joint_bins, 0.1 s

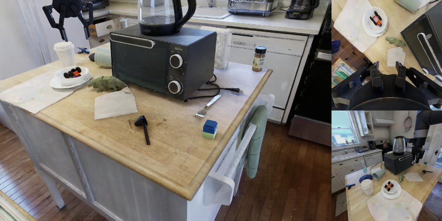R joints -190 -94 111 -107 -90 -58, 463 55 242, 1 0 -100, 74 -67 0, 53. Camera 10 -547 411, 71 44 -55, 51 -86 -4

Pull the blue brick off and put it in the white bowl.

128 128 128 128 128 128 160
